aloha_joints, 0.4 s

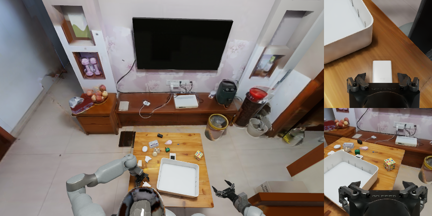R joints -108 63 84 113 15 -26 -66, 309 -451 240, 75 33 -57, 41 -91 0, 102. L joints 24 -49 45 -87 3 5 68, 337 65 22, -26 -39 -88, -83 56 0, 80. Camera -66 -45 1394, 68 0 -74, 3 -100 2
[0.425, -0.853, 0.783, -1.526, 0.057, 0.096, 1.180, 0.79, -1.885, 1.108, 1.469, 1.979, 0.267, -0.456, -1.144, 1.00]

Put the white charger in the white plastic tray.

[0.415, -0.865, 0.820, -1.513, 0.048, 0.094, 1.153, 0.78, -1.885, 1.108, 1.469, 1.979, 0.267, -0.456, -1.144, 1.00]
